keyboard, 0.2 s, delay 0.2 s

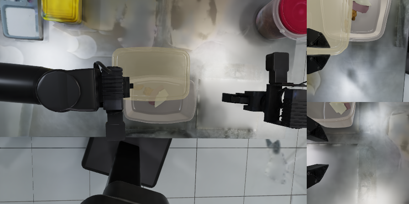R 319 702 -52, -17 98 1, 98 17 -3, 46. L -68 708 -9, -8 100 4, -100 -8 -1, 13. Camera 865, 8 99 -10, 100 -8 0

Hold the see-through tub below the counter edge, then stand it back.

R> x1 L> d7 f3 s20 x13
